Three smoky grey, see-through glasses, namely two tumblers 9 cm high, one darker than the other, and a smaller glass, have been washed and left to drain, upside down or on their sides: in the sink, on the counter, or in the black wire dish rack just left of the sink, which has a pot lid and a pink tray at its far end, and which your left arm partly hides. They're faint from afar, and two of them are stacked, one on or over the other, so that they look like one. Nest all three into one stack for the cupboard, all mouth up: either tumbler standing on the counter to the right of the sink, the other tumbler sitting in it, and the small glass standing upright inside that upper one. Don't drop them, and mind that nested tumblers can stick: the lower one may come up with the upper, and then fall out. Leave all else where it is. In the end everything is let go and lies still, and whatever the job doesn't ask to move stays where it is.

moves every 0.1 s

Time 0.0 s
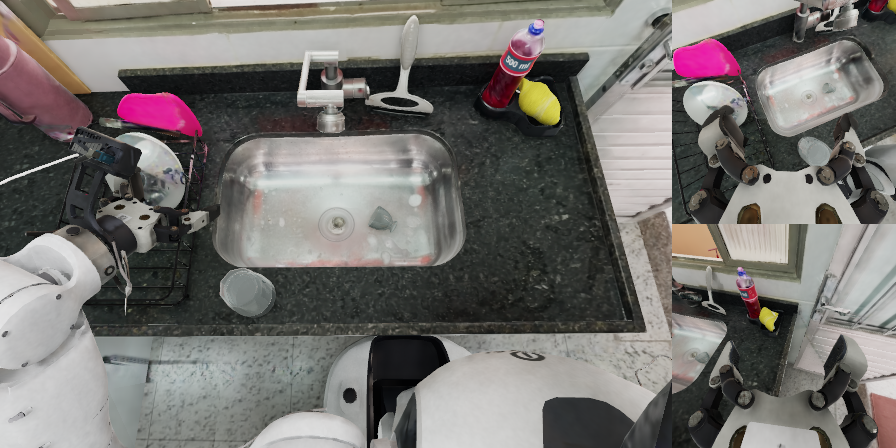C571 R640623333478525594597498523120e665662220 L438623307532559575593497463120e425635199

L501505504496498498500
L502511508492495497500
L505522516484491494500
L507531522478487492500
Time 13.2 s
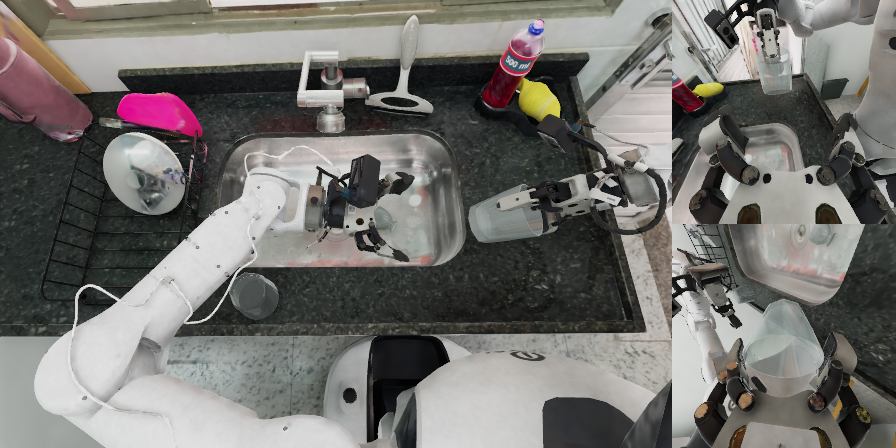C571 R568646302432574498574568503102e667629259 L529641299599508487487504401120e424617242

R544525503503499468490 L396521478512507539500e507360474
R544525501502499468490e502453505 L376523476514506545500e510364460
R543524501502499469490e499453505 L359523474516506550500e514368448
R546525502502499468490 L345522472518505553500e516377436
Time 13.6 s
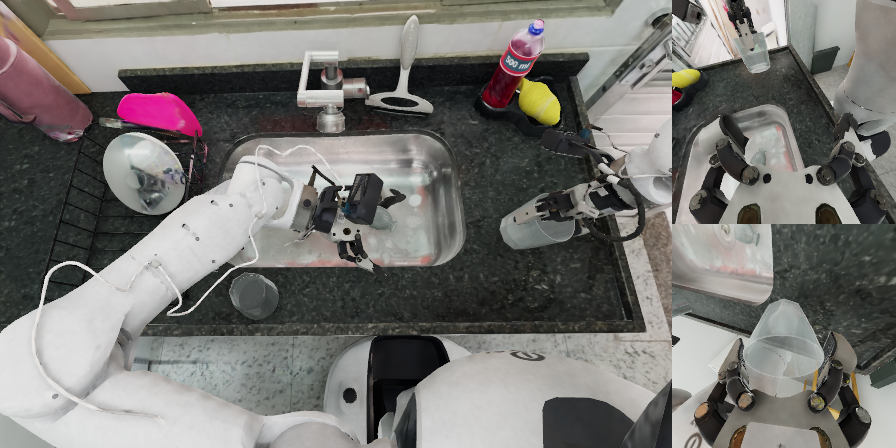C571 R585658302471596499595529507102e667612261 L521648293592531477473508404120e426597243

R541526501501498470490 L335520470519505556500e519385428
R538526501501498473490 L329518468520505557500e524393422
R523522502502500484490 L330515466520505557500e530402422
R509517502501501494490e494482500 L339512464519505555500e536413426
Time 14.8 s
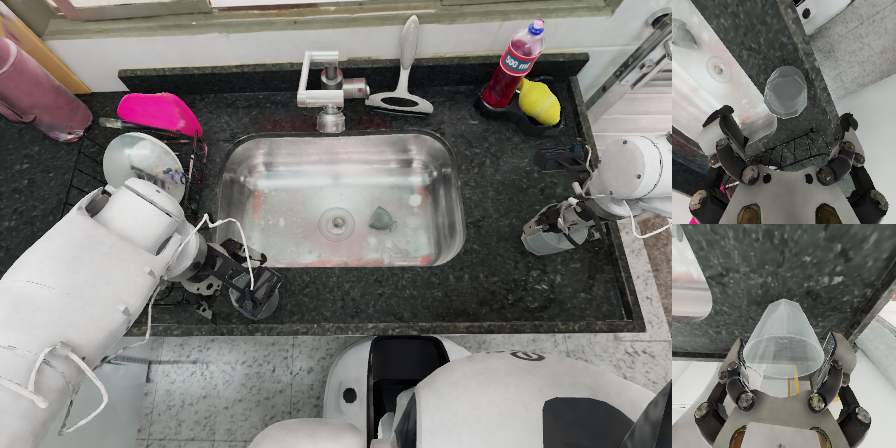C571 R597669302501600500600499509102e662593263 L452661274522597486450499413120e446553219

hold
hold
hold
hold
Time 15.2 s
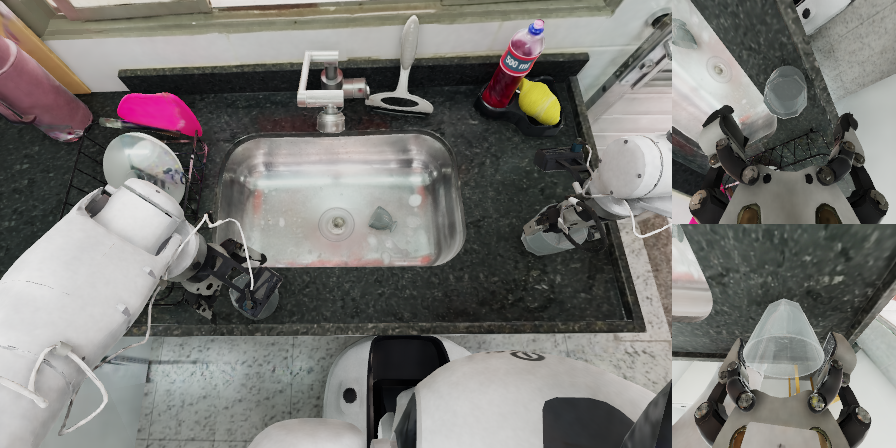C571 R597669302500600500600500508102e662593263 L452661274522597486450499413120e446553219

hold
hold
R500502500 L502507500
R500505500 L503513499
R500510499 L506523497500501499500
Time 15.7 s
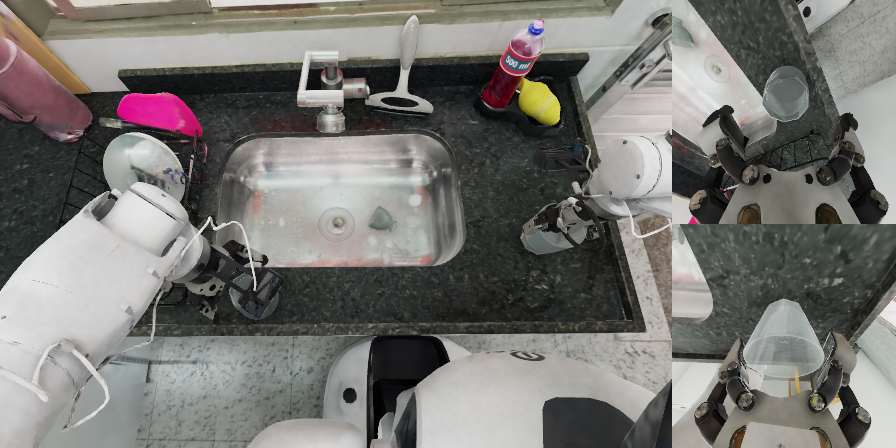C571 R597670303500600501600500508102e662593263 L452664274521597487451499413120e445554221

R500514498500500500490e499497500 L508530497e496505516
R500514497e498494499 L510531495e497505518
R502511498 L507530493
R501507499 L507523495
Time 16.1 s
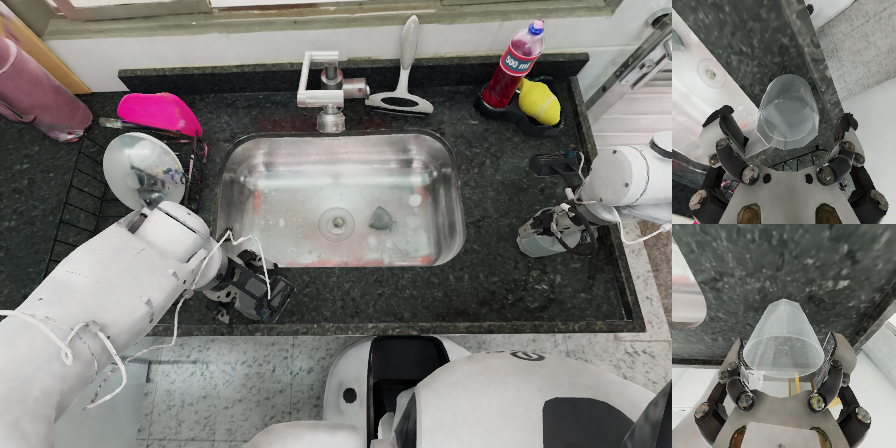C571 R597675302500600501600500508102e661592263 L454676273522597487450499413120e443557226

R500505499 L506516496
R500503498500499500518 L504507499500501500460
R500502499500499500518e499495499 L502503499500500500460
R500501499500500500516e498494499 L501500500500500500460
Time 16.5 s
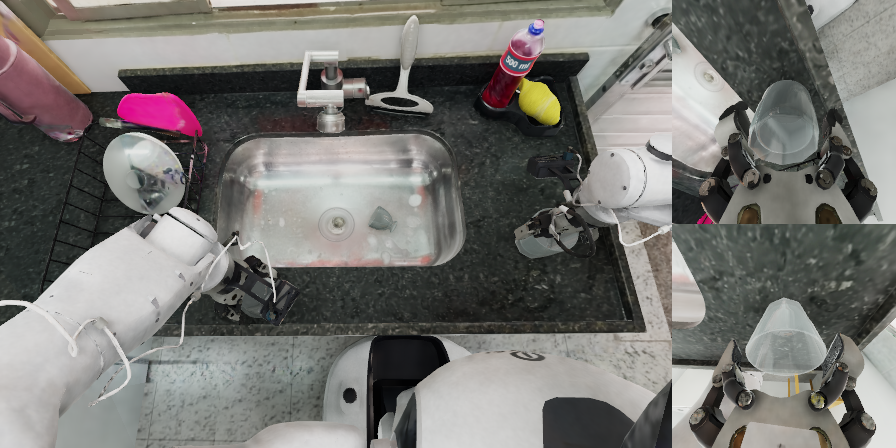C571 R596675302500600501600500509115e661592263 L455679272522597486450499413092e441558228

L501500500500500499460
L501500500500500499460
L501500500500500500460
hold
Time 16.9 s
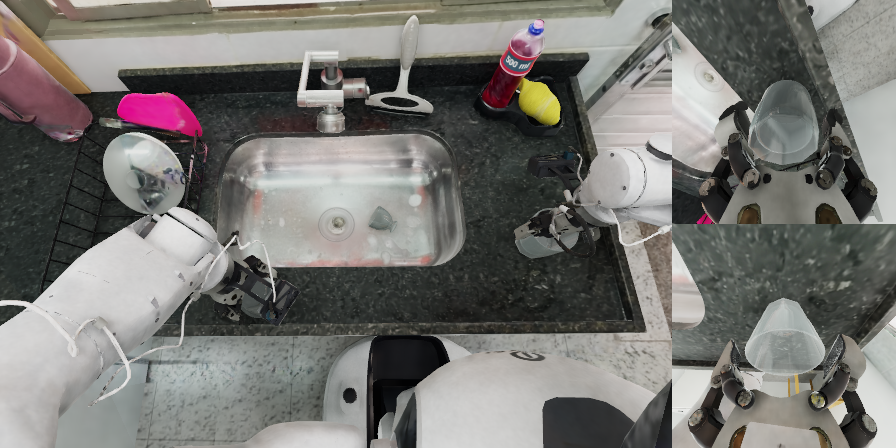C571 R597675302500600501600500509119e661591263 L455679272522597486450499413092e441558228

hold
hold
hold
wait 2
R500492500 L500493500
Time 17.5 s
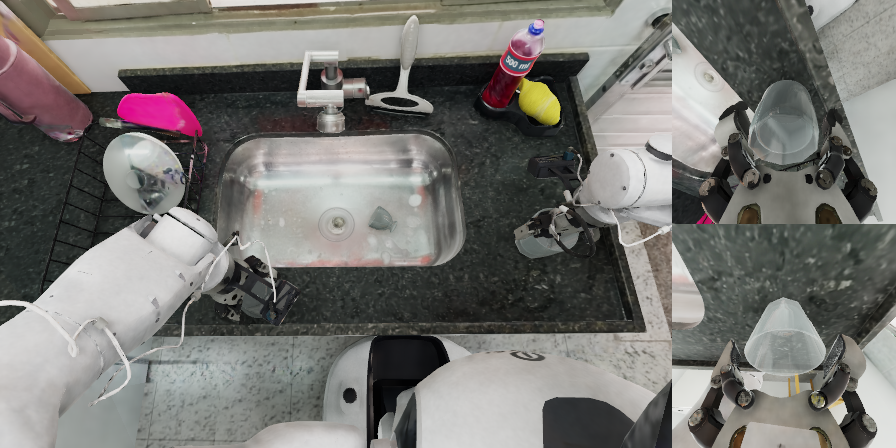C571 R597675302500600501600500509119e661590263 L456678272522597486450499413092e441558227

R500483500 L500487500
R498467501500500502500 L504473504500499497490
R496455502500500504500 L509464506499498493490
R484457505502500514500e508488482 L523466516498496484490
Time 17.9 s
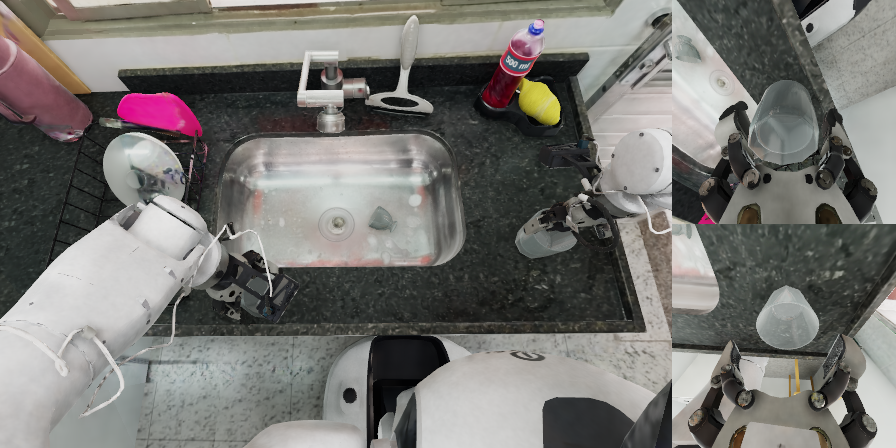C571 R595663301495600499599505509119e662586259 L460668273532594485452502413092e443556225

R475466506502500523500e516503482 L535472522496494476490e497506515
R470475507501501529500 L542476525495493473490e492513523
R466479507501501532500 L540478524494494473490
R465482505500501533500 L542477524494494472490
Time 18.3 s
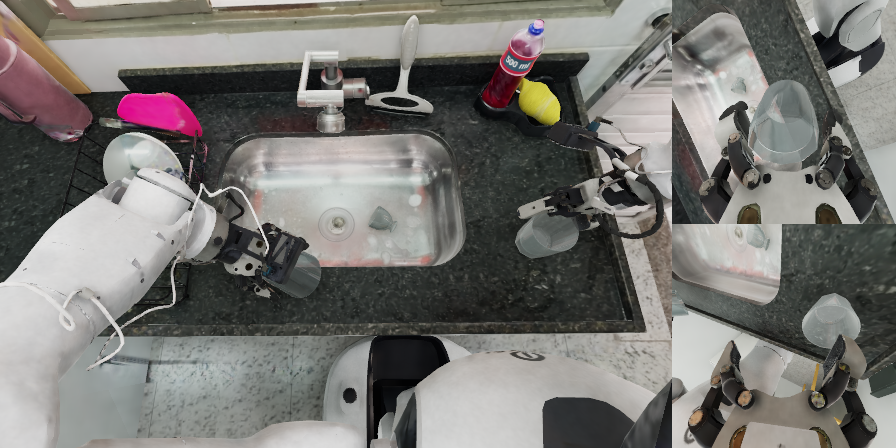C571 R581652303455589501589545510119e669593253 L478657282567573483463512408092e439561232

R466483504500500533500 L542477524494493472490
R466483504500500533500 L543477523494493472490
R467484505500501533500 L543477522494494472490
R467484504499500532500 L543477522494494471490
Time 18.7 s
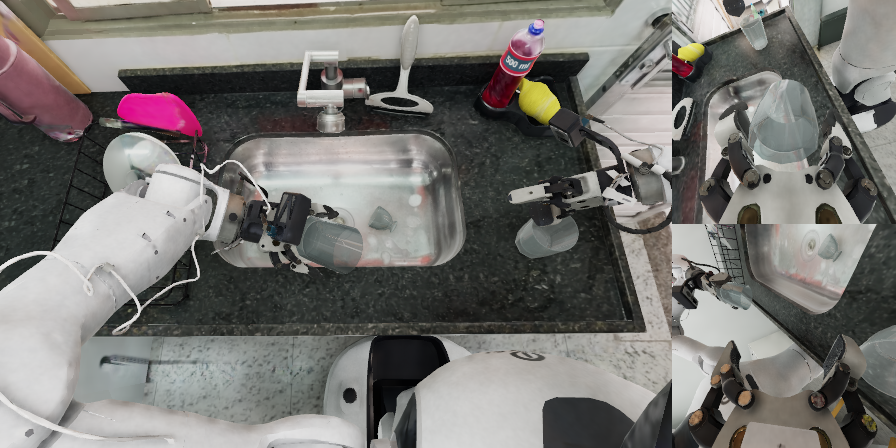C571 R566643305418558501557581511119e673604251 L496647292591538486478517404092e433573239

R467485503499500532500e501531504 L543477523494494471490
R467485505499500532500e498532509 L543477522494494471490
R467485504498500532500 L543477521494494472490e495537523
R464489503498500527500 L541479520493495473490e497538523
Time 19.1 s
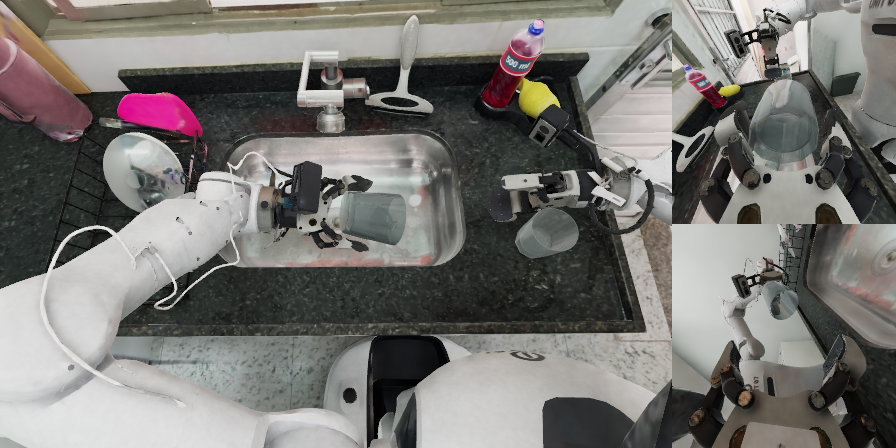C571 R552635307401515500515598511119e672614255 L513637302600498494495515401092e432585249

R462492502499500523500 L539479520494495473490
R469497501499499512500 L529486513496496481490
R476502500499499503500 L520493507497498488490e502521511
R487499501e494507507 L509496503498500494490e497515502
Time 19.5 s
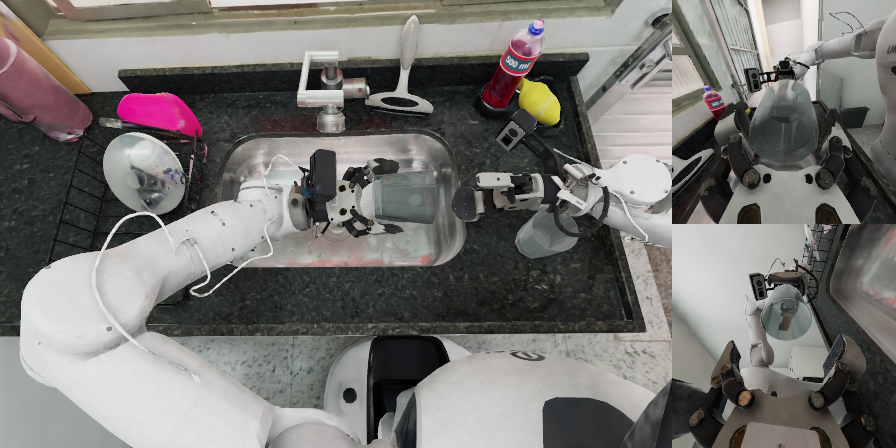C571 R541634307400500500500599510119e666619262 L523632307597474500503511401092e433594256

R496500499e498506501 L503497502
R500500500 L500498502
hold
hold
R495501500500501501500
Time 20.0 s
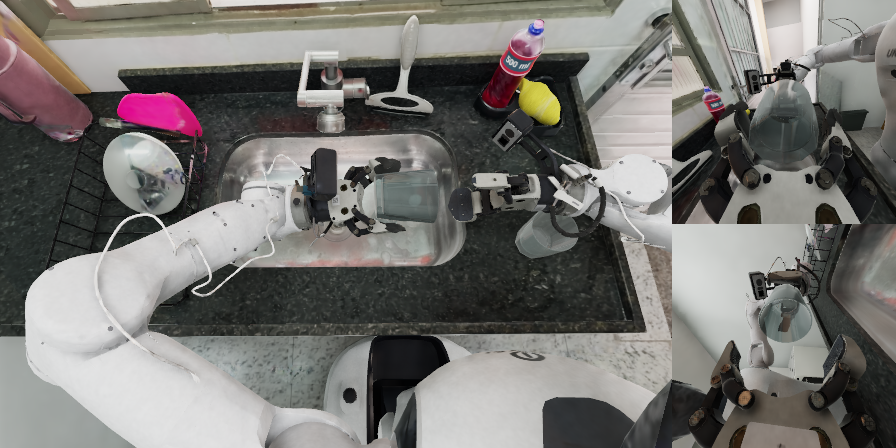C571 R540634307400500500500599510119e666620263 L523631307596473500503510401092e433595256

R489502500
R479502498500501501500
R472502498500502501500
R470501497
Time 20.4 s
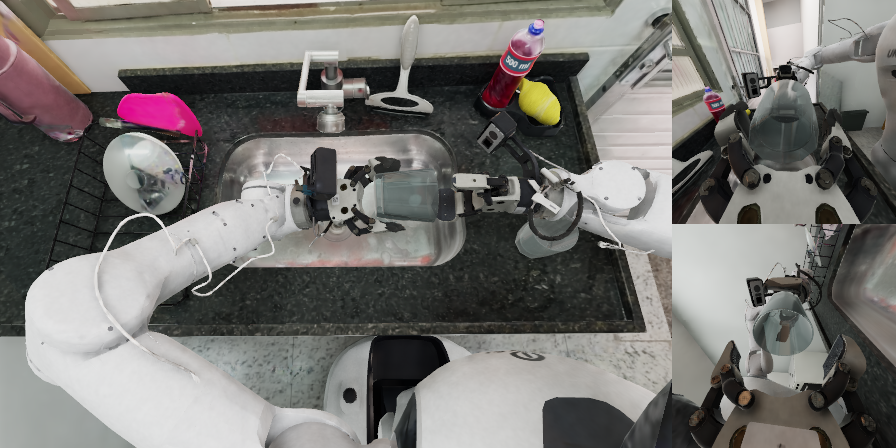C571 R532634307400498503499599510119e662621267 L523631307596473500503510401092e433595256

R471500497
R478500500
R484500500e489508508
R493500501500500500460e495507503
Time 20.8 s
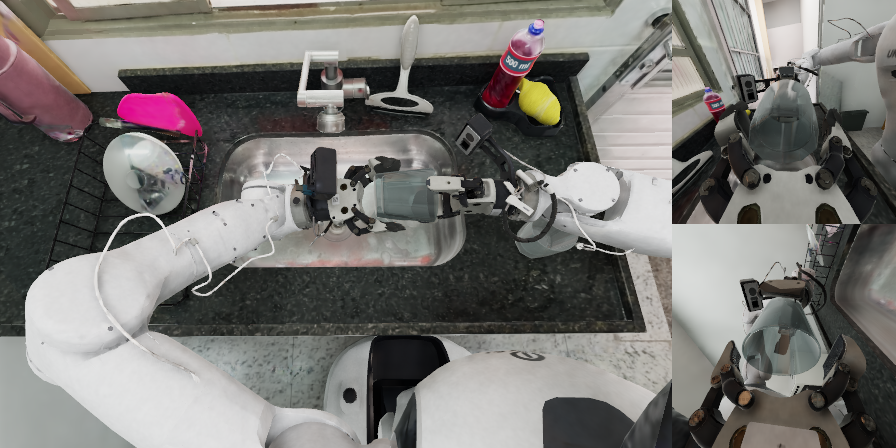C571 R524634307400499503499599510113e657623271 L523631307596473500503510401092e433595256

R498500500500500500460
R500500501500500500460
R500501500500500500460
R500501501500500500460
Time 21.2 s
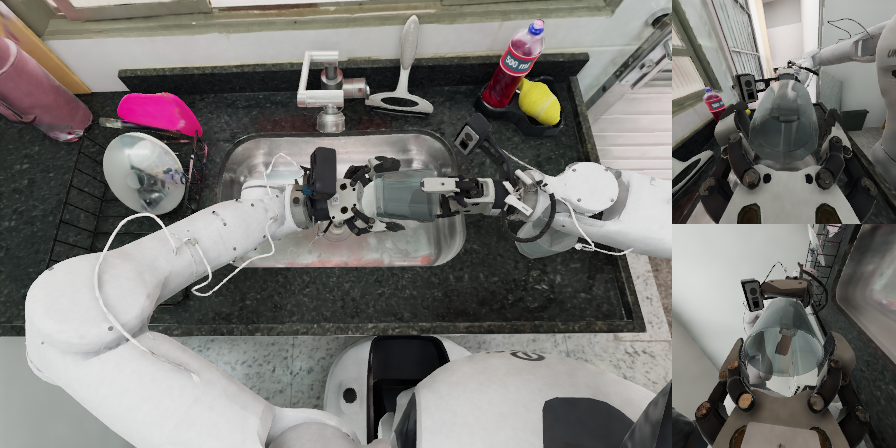C571 R523634307400498503498599510100e657623271 L523631307596473500503510401092e433595256

R500501501500500500460
hold
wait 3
L500500499500500500522
L500500499500500500522
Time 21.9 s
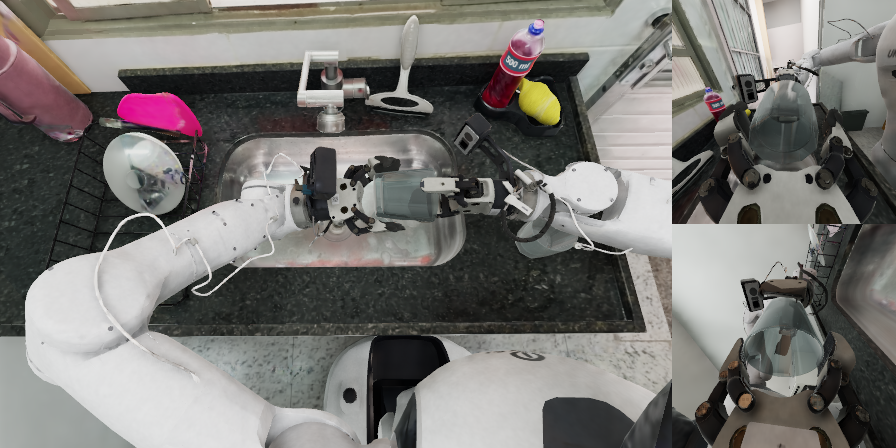C571 R524635307400498503499599510100e656623271 L523631307596473500503510401101e433595256

L500500499500500500519
R499497498 L499503500
R499497498 L499503500
R499498499 L499502500
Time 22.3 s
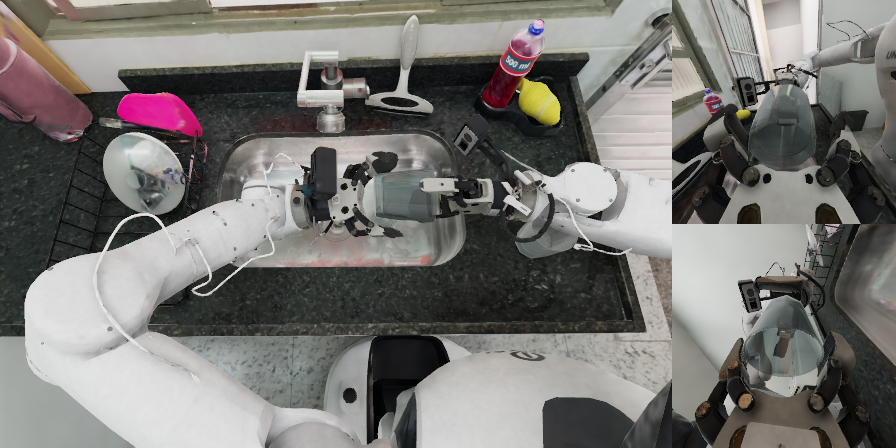C571 R523635307400499503499599510100e657624271 L523630307596472500503510401112e433595256

hold
R508499499 L491502501
R516499499 L483503501
R530503498499500491490 L472509504497496501483e484515480
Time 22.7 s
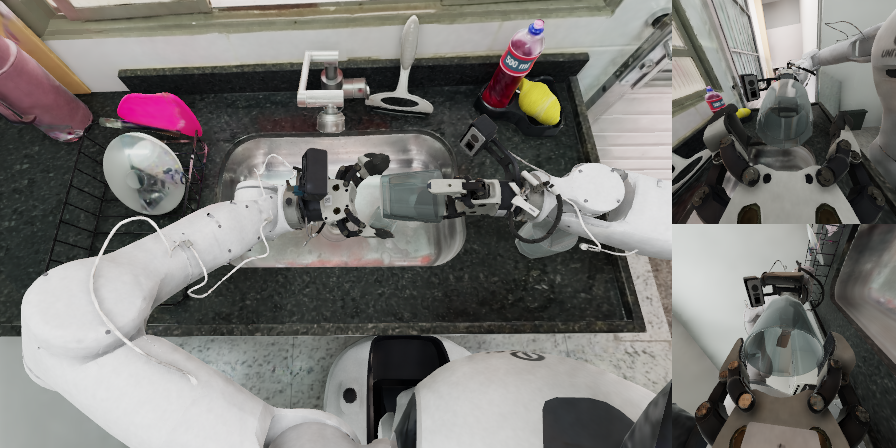C571 R528635306400501502501600509100e660622268 L519632307596473500503510400109e431596254

R540506497498501481490 L467514505494493501484e480519472
R547505496499501474490 L480523510487484501489
R548504494500501471490e523476474 L499530512481478503500
R548504494500501470490e516479478 L509534507477477503500
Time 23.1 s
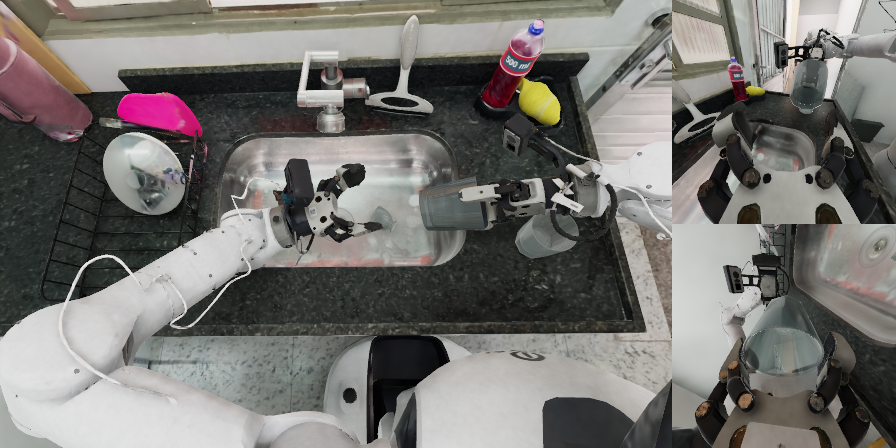C571 R546640304408539502539592506100e669613259 L513643312593480530528489405096e425602243

R547503494500501471490 L510532507477476502500
R546503495500501470490 L511533507477476502500e492510481
R547503495500501470490 L512533507477477503500e495510489
R547504495499501470490 L512532507477477502500
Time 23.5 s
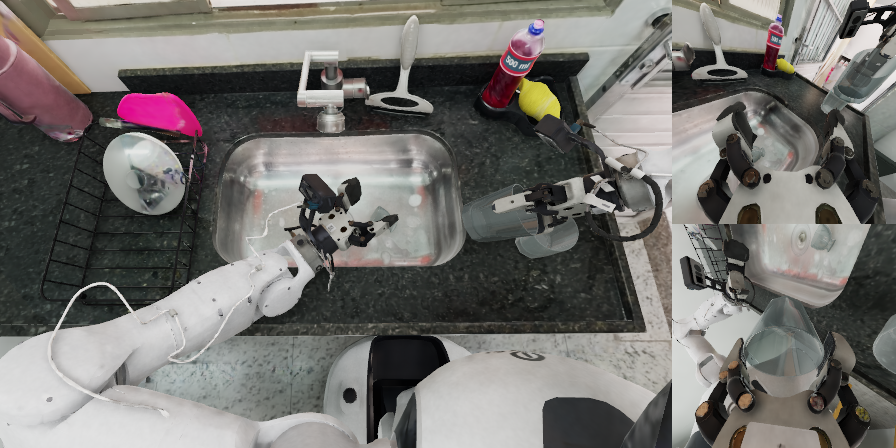C571 R566644301434575501575566505100e671603255 L515657318575499566561463430096e422605238

R547505495499501469490 L513532506477477502500
R546505495499501469490 L515534505477478503500
R546505495499501469490 L516533504478479503500
R546506496499501470490 L516532505478479503500e521517539
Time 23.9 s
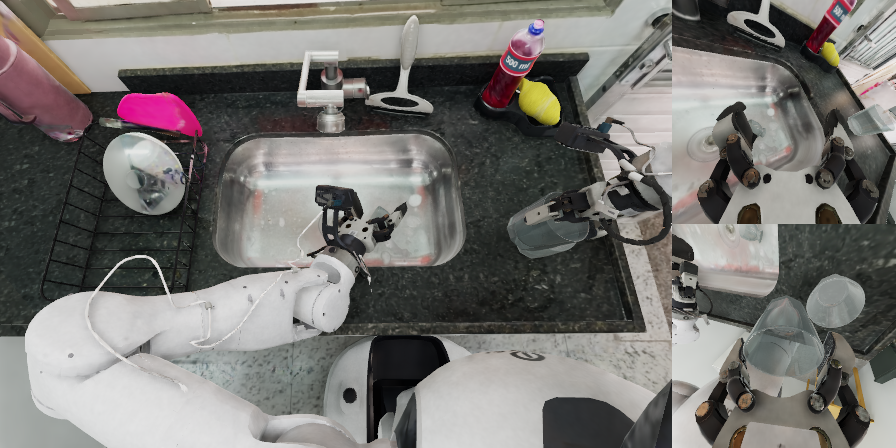C571 R585647298472596500596528503099e667591255 L517672322547528584581450471096e428607250

R545506495499501470490 L516533506478478502500e525524540
R533504497500502478490 L516531507479477502500
R522501499500502486490 L517532507479478502500
R512500500500501493490 L516530508479477502500
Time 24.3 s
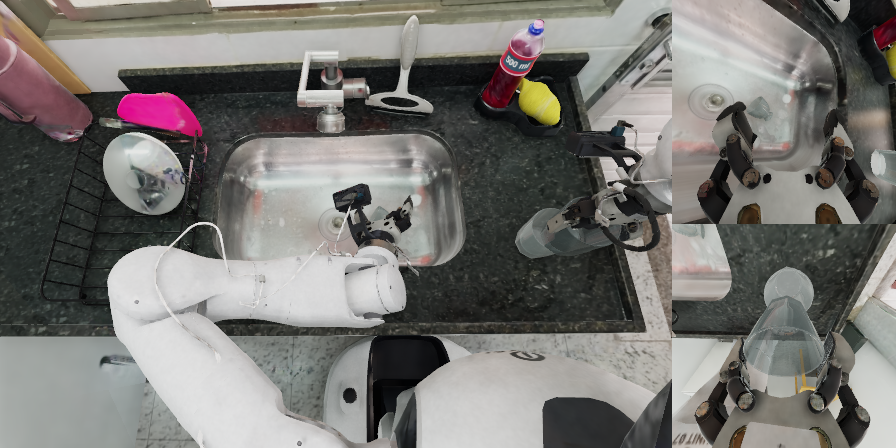C571 R596649296499600499600501503099e661579254 L521687324515557581585451519096e440617266

R505500500e493485494 L515530508479477503500
Re493484493 L515528508480476503500
R503499502 L512528508480475504500
R502500501 L512527506481475504500
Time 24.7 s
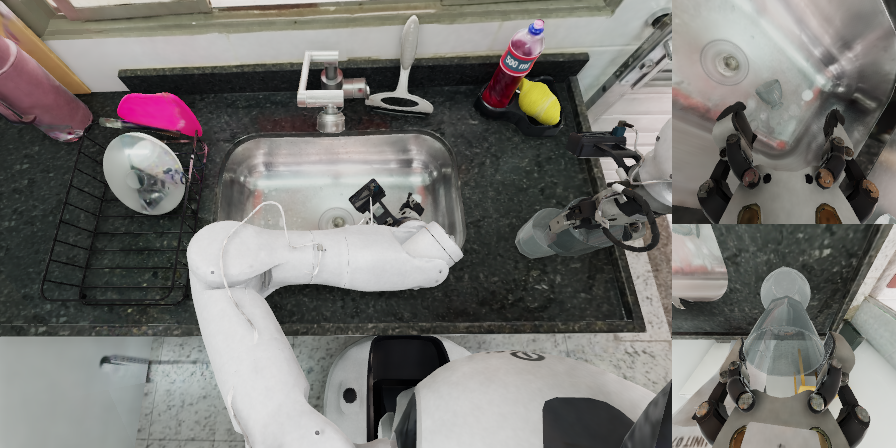C571 R597649296500600499600500503099e659574252 L524700326485580559573469561096e459626277

L510526505481475505500e556498523
Re492486493 L509526504481475505500e558492520
Re490482492 L507522509483475507500
R503499502 L505516507488481505500
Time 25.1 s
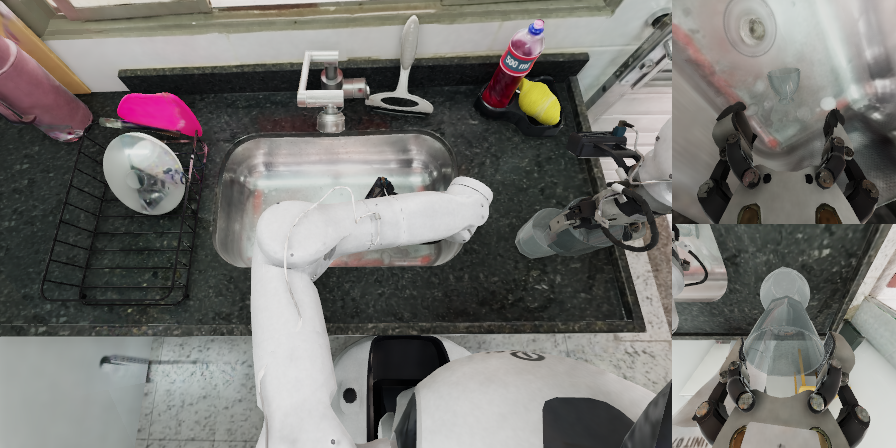C571 R597649297500600499600500502099e658571251 L527711326465590526549494587096e480626284

L504512504492488503500
L501506502496494501500e516492503
Re493489495 L500501502e508491502
Re493489495 L499498503
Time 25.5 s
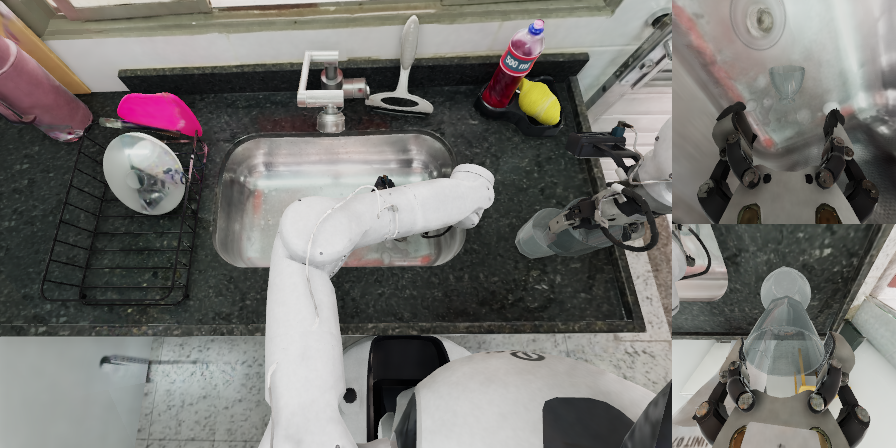C571 R597649297500600499600500502099e657570250 L528713326462591518542499591096e486625285

hold
hold
hold
hold
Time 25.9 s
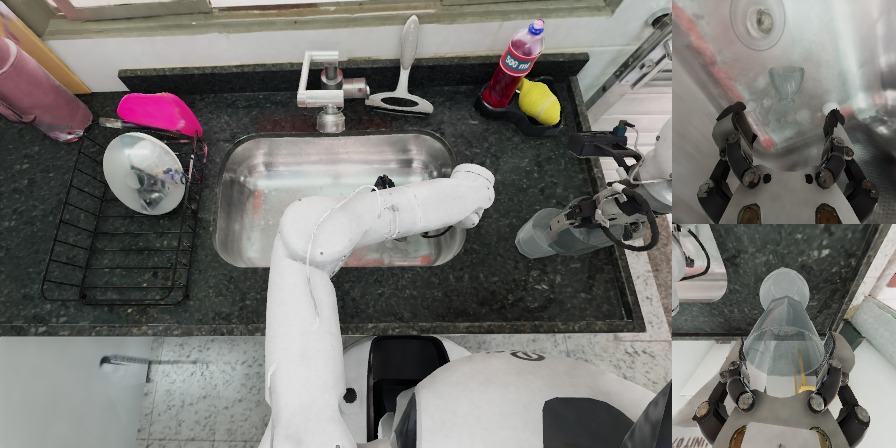C571 R597649297500600499600500502099e656569250 L528713326462590518542499591096e486625285

hold
hold
hold
hold
R499501505501500501490 L498504501
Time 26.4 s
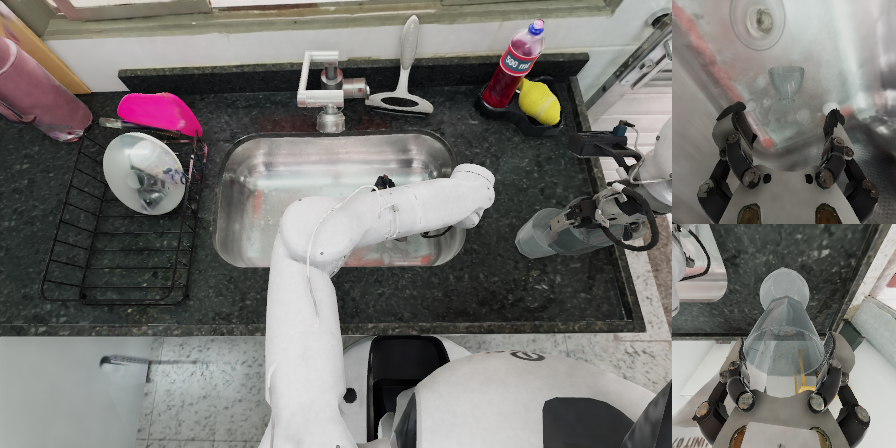C571 R597649297500600500600500502099e656568250 L528713327462590518542499591096e486625285

R499503510501500502490 L496509502
R499511512500500502490 L492519503
R500518513500500502490e494500507 L489526503499501500500e505499501
R500526507e495500507 L488528503e507496501
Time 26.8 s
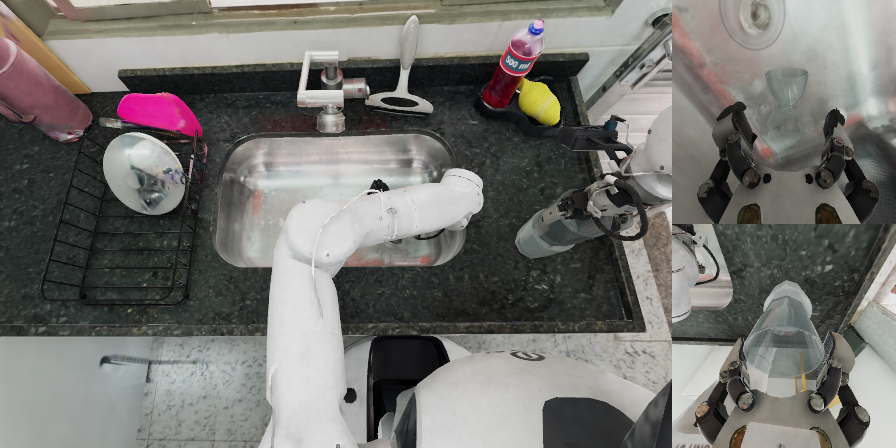C571 R596653302497600501600503502099e655570252 L526721327463591518542499591096e487627285

R502531501 L486522507
R500531497 L487522506
R500530496 L489524503
R500521497 L492519501e506504499
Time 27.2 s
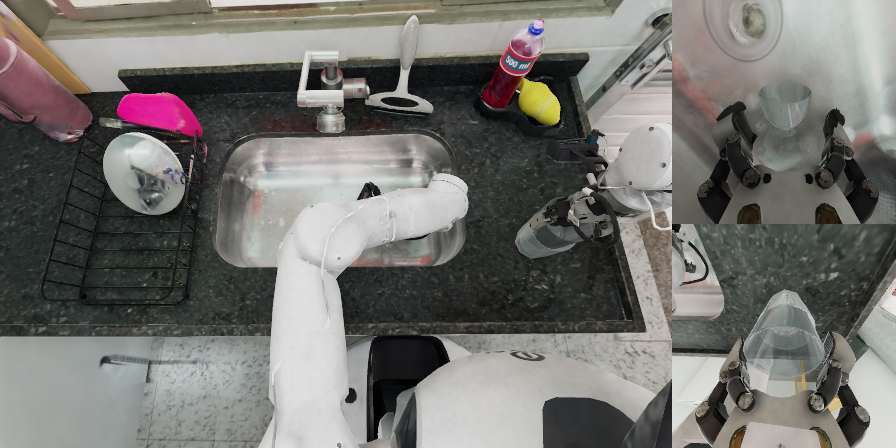C571 R596664303497600502600503502099e654572256 L521730330462591518542499591096e489629284

R501514497e494495501 L494513501e506500500
R500507498499500501521e493492499 L497504502500500501460
R502502498500500499521 L498500502500500501460
R501500499500500500518 L500500500500500500460
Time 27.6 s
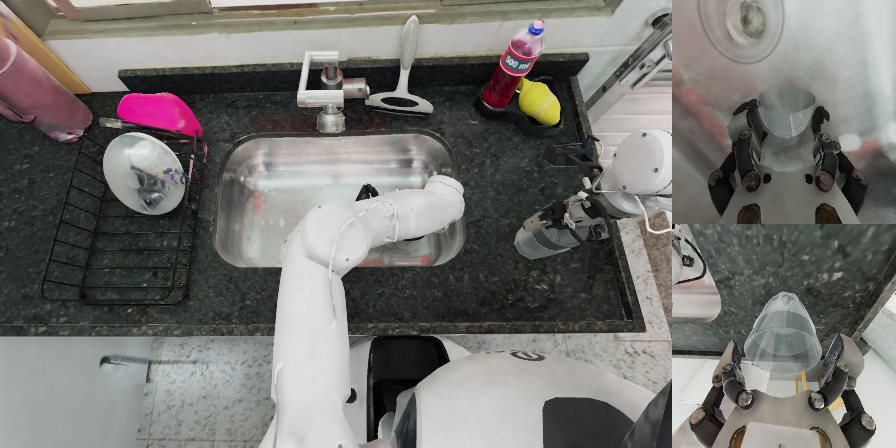C571 R596666302497600501600503502117e653571256 L520732330462591518542500591063e490629284

L499500500500500500460
L499500500500500500460
L499500500500500500460
L499500500500500500460
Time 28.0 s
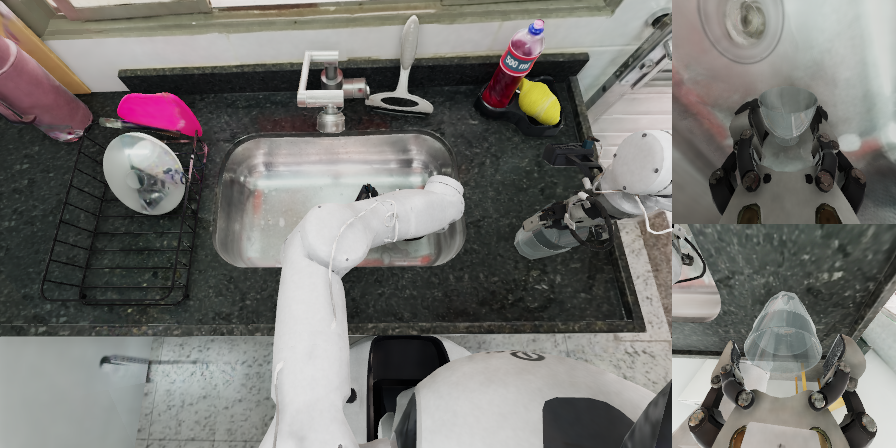C571 R596666302497600501600503502118e653571256 L520732330462591518542500591061e490628285

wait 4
R500498500 L500491500
R500496500 L500483500
R500489500 L504466499502507499490
R500484501e492485491 L507455496503513498490
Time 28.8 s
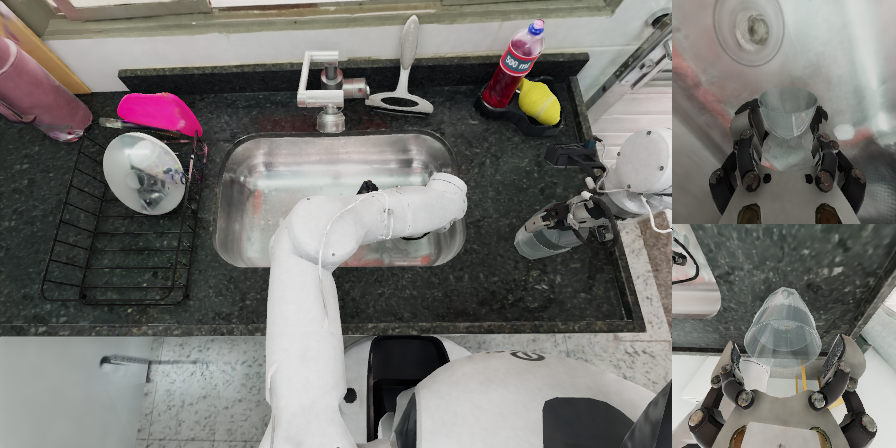C571 R596664301496600500600504502118e653570255 L520723329464591521547499588061e485622286

R500477503e490481488 L511452492504523497490
R502472503 L513454489506531497490e471456500
R498471503500500502476 L514456484506533496490e470457496
R494471503500499504476 L513456484506533497490
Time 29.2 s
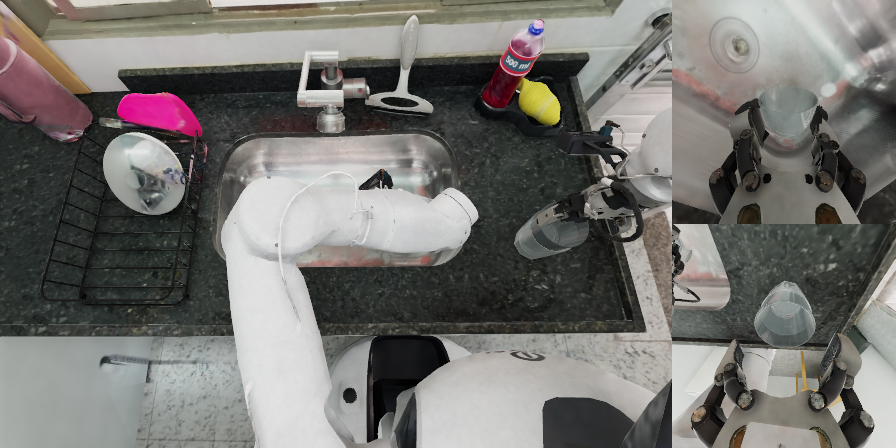C571 R596654301495600499600506503104e651565250 L526705325481589541579489560061e473607285

R488474505499499508484 L512456484506533497490
R484475505498498511500 L513457483505533496490
R481478505496497514500 L513456483505532496490e472458482
R478481505495497515500 L513456483506531496490e477453478
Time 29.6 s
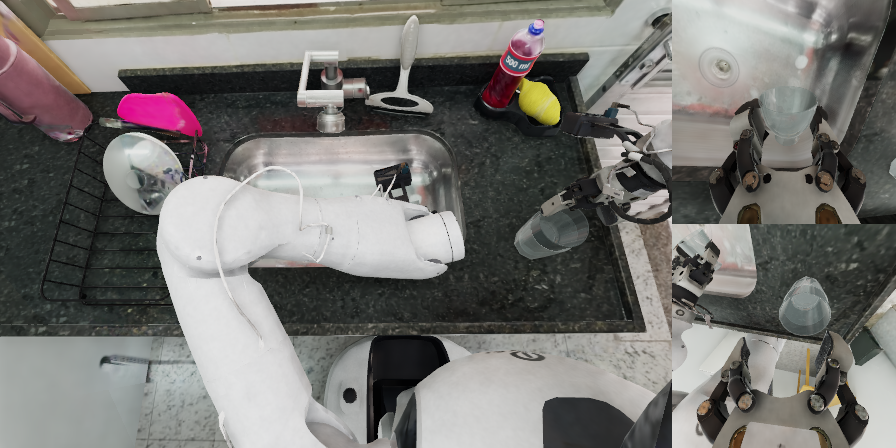C571 R590645302478597493597522506095e652565250 L533688319509586550597481515061e460593278

R478483506495497516500 L512455485507532497490
R477482505495497516500 L510456485506532497490
R477482505494497516500 L510456486507532497490
R477482505494497516500 L510456487507531497490
